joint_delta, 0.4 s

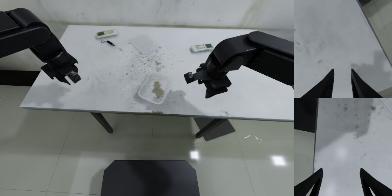R joints -57 42 72 -92 -60 54 83, 504 -198 84, 0 0 -100, 98 19 0, 65. L joints 71 -49 -84 87 -25 -81 12, 547 327 80, 0 1 -100, -77 64 1, 29. Torso joints 92. Base. Camera 220 27 500, 50 -1 -86, 0 -100 1

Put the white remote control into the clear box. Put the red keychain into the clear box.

R500500500500500500500502 L500500500500500500500501 B520496500
